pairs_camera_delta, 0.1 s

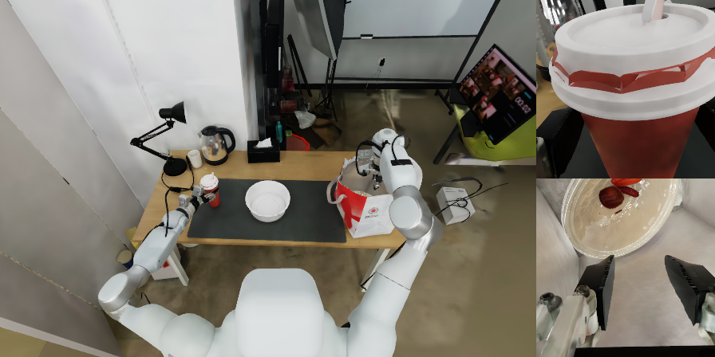R 486 29 1178, 21 54 82, 14 -84 52, 38. L -295 42 1348, 38 -50 78, 92 28 -27, 73. Camera 1161, -2 -67 -75

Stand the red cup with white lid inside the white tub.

R: position x=-3 y=-39 z=-43 rotation rx=+4.2 ry=-0.6 rz=-0.2 grip=+1 | L: position x=+2 y=+0 z=+0 rotation rx=+0.0 ry=+0.1 rz=-0.1 grip=-18
